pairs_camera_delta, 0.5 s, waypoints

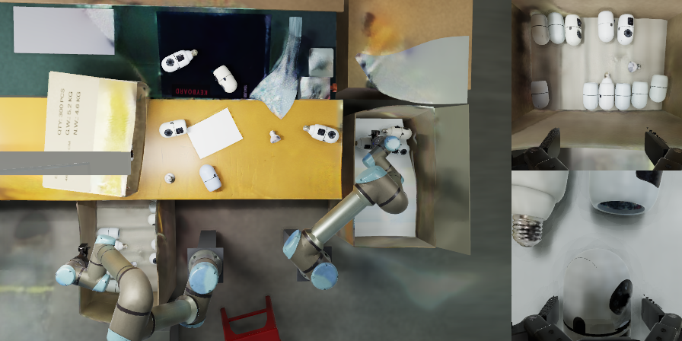R 631 -145 2538, -9 -4 99, 0 100 4, 87. L -766 397 2111, -8 -4 100, 0 100 4, 88. Camera 2660, 8 4 -100

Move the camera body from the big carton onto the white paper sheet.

R: position x=+44 y=+19 z=-76 rotation rx=+7.8 ry=+3.6 rz=+3.8 grip=+1 | L: position x=+0 y=+0 z=+0
